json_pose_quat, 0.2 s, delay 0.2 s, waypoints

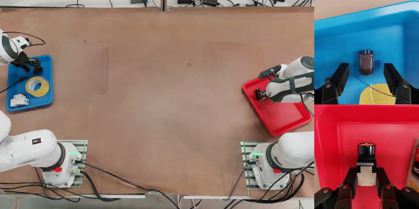R 325 -556 26, 0 0 -100, 40 -92 0, 30. L 504 784 31, -2 2 -100, 2 -100 -2, 64. Camera -51 21 1033, 31 2 -95, 0 -100 -2
{"right": {"position": [0.325, -0.556, 0.026], "rotation": [0.002, -0.979, -0.203, 0.002], "gripper": 0.030}, "left": {"position": [0.504, 0.784, 0.031], "rotation": [0.011, -1.000, -0.011, 0.008], "gripper": 0.064}}

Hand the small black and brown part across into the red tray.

{"right": {"position": [0.326, -0.561, 0.026], "rotation": [0.004, -0.981, -0.195, -0.002], "gripper": 0.000}, "left": {"position": [0.511, 0.785, 0.023], "rotation": [0.002, -1.000, -0.017, 0.000]}}
